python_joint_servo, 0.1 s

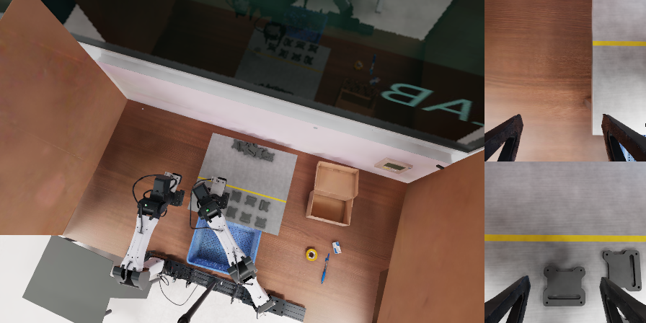R joints 47 131 128 -67 23 41, 397 94 174, 50 -2 -86, 4 -100 4, 64. L joints 4 83 81 -64 1 2, 335 275 230, 41 1 -91, 5 -100 1, 70. Camera 228 -86 1475, 25 10 -96, 31 -95 -1
right.servo_j([0.824, 2.282, 2.230, -1.166, 0.400, 0.718])
right.gripper.move(0.064)
left.servo_j([0.075, 1.448, 1.412, -1.114, 0.020, 0.037])
left.gripper.move(0.070)

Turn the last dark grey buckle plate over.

right.servo_j([0.806, 2.317, 2.442, -1.296, 0.384, 0.701])
left.servo_j([-0.002, 1.404, 1.348, -1.064, 0.012, 0.007])
